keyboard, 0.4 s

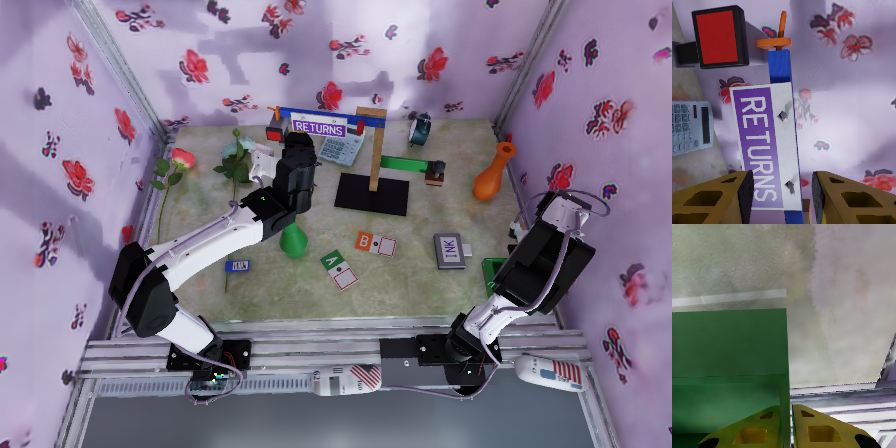R 449 868 353, 2 97 -25, 100 -3 -2, 3. L -98 621 582, -6 16 98, 14 -98 17, 31. Camera 942, -2 86 51, 100 2 0

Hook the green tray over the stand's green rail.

R> a26 r6 w21 i3 e11 l2 x3 L> a42 f5 w4 k4 e1 j11 x1
